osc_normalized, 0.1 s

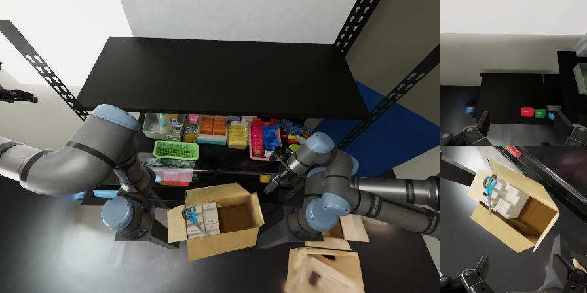R 117 -216 176, -19 36 -91, 62 -68 -40, 87. L 377 765 414, 48 0 -88, 0 -100 0, 88. Camera -174 17 1015, 51 -2 -86, 0 -100 2

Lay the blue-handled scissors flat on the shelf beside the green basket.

[-0.012, 0.150, -0.061, -0.073, -0.013, -0.049, -1.00, 0.000, 0.000, 0.000, 0.000, 0.000, 0.000, -1.00]
